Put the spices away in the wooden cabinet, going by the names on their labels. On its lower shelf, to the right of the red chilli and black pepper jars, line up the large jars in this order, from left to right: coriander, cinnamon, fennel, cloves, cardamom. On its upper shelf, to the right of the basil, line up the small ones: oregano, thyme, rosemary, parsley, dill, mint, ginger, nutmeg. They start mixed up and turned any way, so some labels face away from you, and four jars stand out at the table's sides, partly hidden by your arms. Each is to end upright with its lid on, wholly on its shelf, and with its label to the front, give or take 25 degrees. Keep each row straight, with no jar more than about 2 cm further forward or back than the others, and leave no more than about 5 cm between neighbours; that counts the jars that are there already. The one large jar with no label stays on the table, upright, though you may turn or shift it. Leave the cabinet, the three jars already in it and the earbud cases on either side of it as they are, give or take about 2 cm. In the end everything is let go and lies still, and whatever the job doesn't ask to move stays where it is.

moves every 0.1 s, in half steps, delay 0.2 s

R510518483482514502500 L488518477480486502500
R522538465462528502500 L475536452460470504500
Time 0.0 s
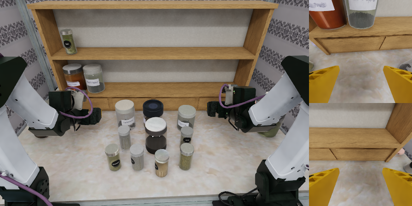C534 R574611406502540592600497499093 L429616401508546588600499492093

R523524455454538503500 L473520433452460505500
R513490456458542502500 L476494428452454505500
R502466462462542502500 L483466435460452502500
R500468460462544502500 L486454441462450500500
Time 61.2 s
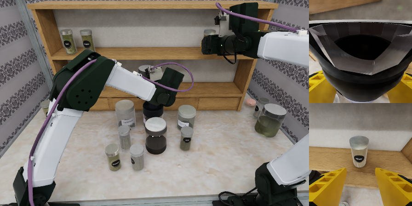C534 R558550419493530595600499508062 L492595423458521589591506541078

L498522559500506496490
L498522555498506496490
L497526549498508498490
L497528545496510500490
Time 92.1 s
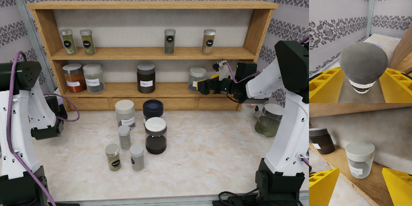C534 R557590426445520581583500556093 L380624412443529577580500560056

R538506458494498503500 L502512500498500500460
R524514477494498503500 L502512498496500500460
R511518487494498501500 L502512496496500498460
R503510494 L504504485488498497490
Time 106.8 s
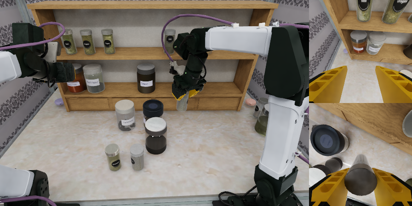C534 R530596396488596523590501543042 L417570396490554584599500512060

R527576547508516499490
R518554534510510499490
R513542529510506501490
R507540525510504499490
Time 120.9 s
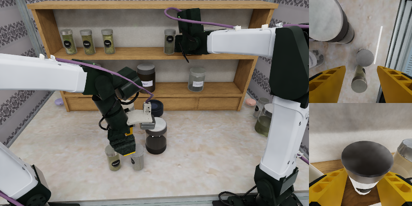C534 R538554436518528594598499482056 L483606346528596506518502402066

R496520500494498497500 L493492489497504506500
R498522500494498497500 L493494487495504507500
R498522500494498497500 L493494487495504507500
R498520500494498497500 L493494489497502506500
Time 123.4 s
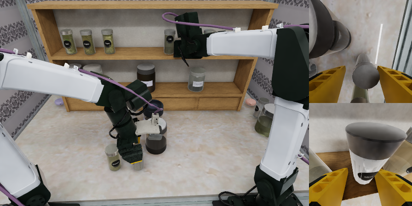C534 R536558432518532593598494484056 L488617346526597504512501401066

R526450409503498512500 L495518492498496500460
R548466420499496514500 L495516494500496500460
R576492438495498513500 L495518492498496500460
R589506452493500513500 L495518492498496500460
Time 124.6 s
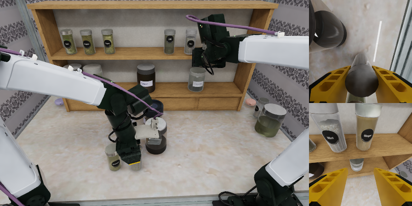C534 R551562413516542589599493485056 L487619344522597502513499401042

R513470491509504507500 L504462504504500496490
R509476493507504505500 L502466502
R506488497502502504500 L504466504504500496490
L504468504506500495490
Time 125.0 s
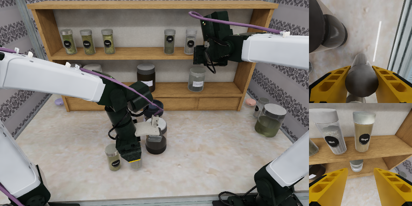C534 R552559412516540590599495485056 L487616344522598501513498401042

L504472504506500495490
L502480502
L500492502
hold
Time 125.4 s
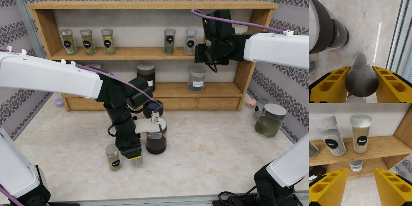C534 R553558412516539590599497483056 L487612344524597503513500401042

hold
R498496502
R498498502
R498496502
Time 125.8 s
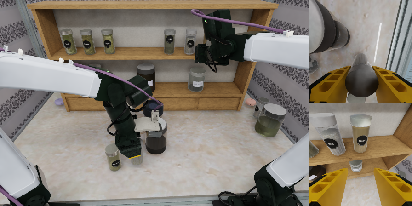C534 R553558412516540590599497483056 L487611344524597503513500401042

R498496502
R498496502 L480470482493500509490
L460438466486500518490
L462392480487500513490
L468364497492500505490
L460394536500494496490
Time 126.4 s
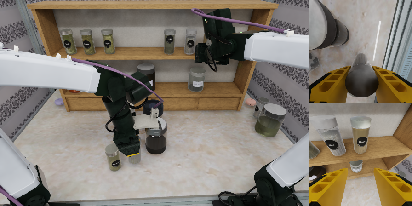C534 R553557412516539591599498483056 L486606343521598501513498401042

L447434568503490494490
L420496599505484493490
L416528620509482491490
L406550623509478491490
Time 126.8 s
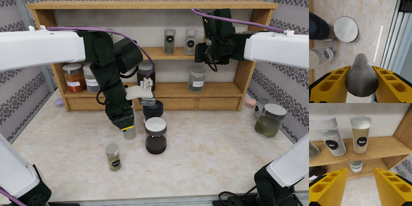C534 R553557412516539591599498483056 L481588352524597508521502402042

L402568621507476493490
L403572625505476493490
L402570633505474493490
L401574627503474494490
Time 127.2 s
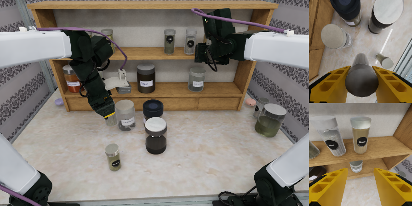C534 R553557412516539591599498483056 L461592371522596516541506409042

L398574621503472494490
L413570606503478494490
L426564594503480494490
L457564571505490493490
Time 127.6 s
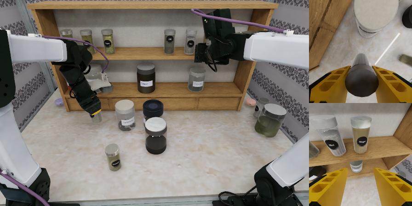C534 R553557412516539591599497483056 L442604387517597518559504419042

L479566550507496493490
L498564516499502492490
L502570486489504493490
L502564478485502494490
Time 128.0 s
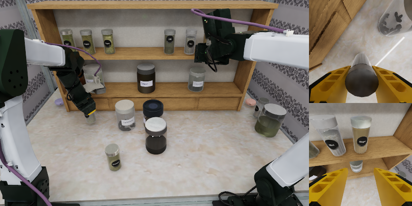C534 R553557412516539591599497483056 L434612397515597520566505425042

L502552482487502493490
L501538492493502493525
L501534494495502492525
L501534494495502492522
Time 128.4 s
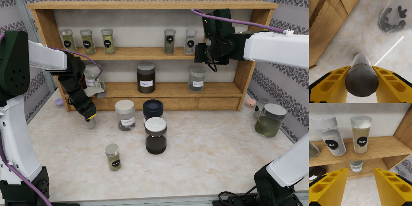C534 R553557412516539591599497483056 L434616395515597517566503425043

L501534492493502493500
L501532492493504495500
L501524494494504497500
L508480481496506496500
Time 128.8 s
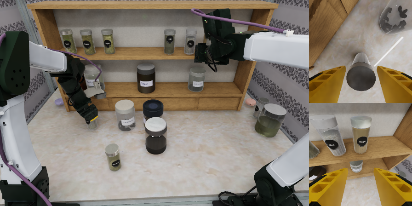C534 R553557412516539591599497483056 L434618395517597517566501425066

L513438470495508494500
L517398486512504483500
L519362504533500470500
L513332509567490451500
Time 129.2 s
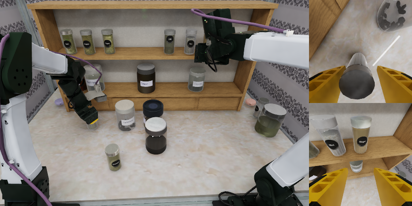C534 R553557412516539591599497483056 L435620394520597514564498423066

L510324499590486436500
L498370478592482438500
L490408481588480442500
L488466499570482456500
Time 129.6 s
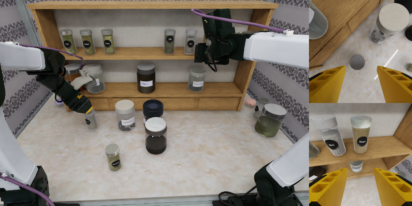C534 R553557412516539591599497483056 L434600390539583541569503428066

L485502514555482466500
L491506527546486477500
L489498529540488482500
L490484535541490486500
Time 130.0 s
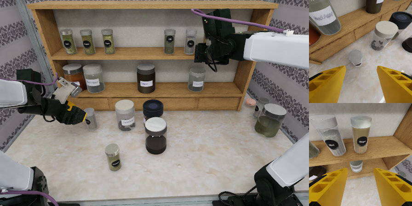C534 R553557412516539591599497483056 L432604384547560565579504439066

L489484533539490488500
L493482531539492490500
L493478531539492490500
L491476529539492492500
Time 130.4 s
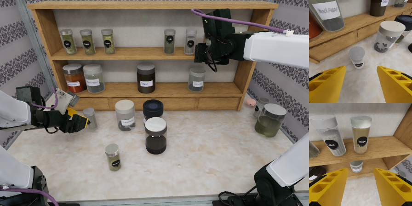C534 R553557412516539591599497483056 L431609385548549573582504443066

L491476527539492492500
L492484521531492493500
L494490517525494493500
L497504508511494493500
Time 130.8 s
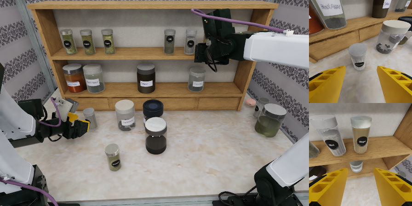C534 R553557412516539591599497483056 L431615386548539579585504447066

L500522498497496490500
L498510500497496494500
L496496504
L497484508508498499500
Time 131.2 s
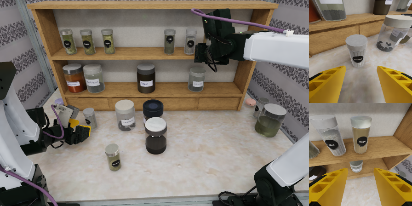C534 R553557412516539591599497483056 L431621385548538579586499449066

L495482509508498499500
L495484509508498499500
L497484508506498499500
L499486508
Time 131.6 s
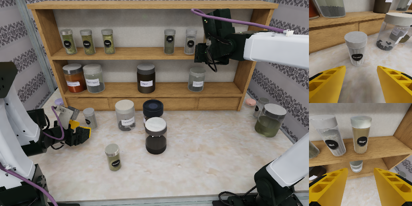C534 R553557412516539591599497483056 L431622384548538579586498449066

L499490506
L498492504
L498492504
L500494504
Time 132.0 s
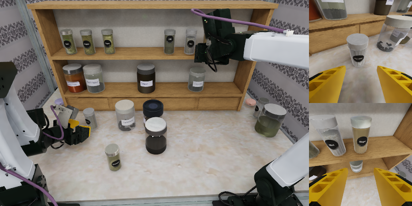C534 R553557412516539591599497483056 L431621385548537580586498449066

L500496502
L500496502
L500496502
L500496502
L500496502
L500496502
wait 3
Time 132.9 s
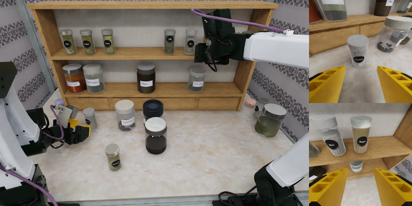C534 R553557412516539591599497483056 L430620385547536580586499449066

hold
L493482525512492501500
L485466548524486501500
L490472561526484499500
L497488567522486498500
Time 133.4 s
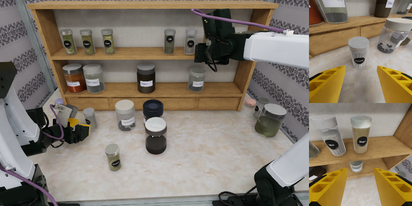C534 R553557412516539591599497483056 L430618386547534582587501450066

L509504567516490496500
L517512567512492497500
L521534544500496496500
L522552520487500495500
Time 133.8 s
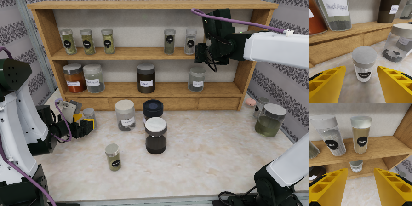C534 R553557412516539591599497483056 L432618395545527585588503453066

L509546507488498497500
L502532504492496499500
L496520504496496498500
L497516506
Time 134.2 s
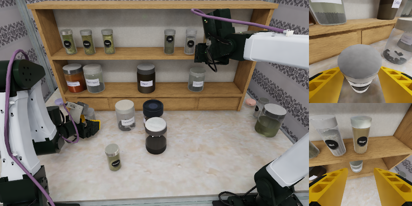C534 R553557412516539591599497483056 L436623398547528584587500451066

L497516506496496500460
L496516504496496500460
L496512504496496500460
L498512502496498500460
